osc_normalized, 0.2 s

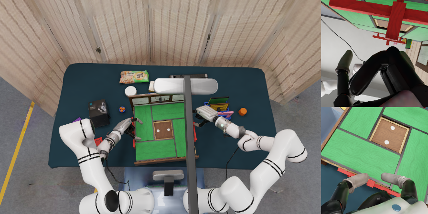R 389 -160 167, -19 53 -83, 89 46 9, 22, tips 14 96 117, 4 119 150, -8 77 94, -25 82 77, -43 75 77. L 344 133 159, -12 -94 -30, 98 -6 -21, 86, tips 27 77 136, 42 151 144, 34 76 79, 51 74 70, 61 80 51. Camera 15 45 1238, 40 -2 -92, -3 -100 1

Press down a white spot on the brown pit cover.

[-0.048, 0.170, -0.013, -0.201, -0.195, 0.190, 0.44, 0.000, 0.000, 0.000, 0.000, 0.000, 0.000, 0.000, 0.000, 0.000, 0.000, 0.000, 0.000, 0.000, 0.000, 0.000, -0.030, -0.150, -0.002, 0.293, 0.120, -0.102, -0.84, 0.000, 0.000, 0.000, 0.000, 0.000, 0.000, 0.000, 0.000, 0.000, 0.000, 0.000, 0.000, 0.000, 0.000, 0.000]
